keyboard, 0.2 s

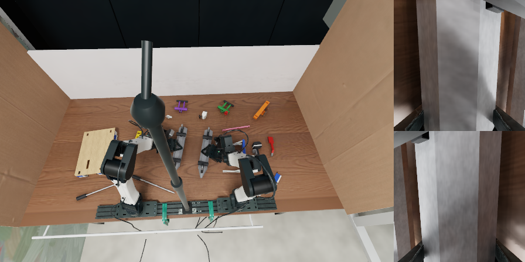R 57 965 435, -62 69 36, 70 70 -13, 50. L -106 964 461, 69 70 15, 72 -69 -9, 50. Camera 1010, 0 86 52, 100 0 0

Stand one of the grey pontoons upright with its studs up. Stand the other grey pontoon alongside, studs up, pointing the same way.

R> w1 x44 L> x43
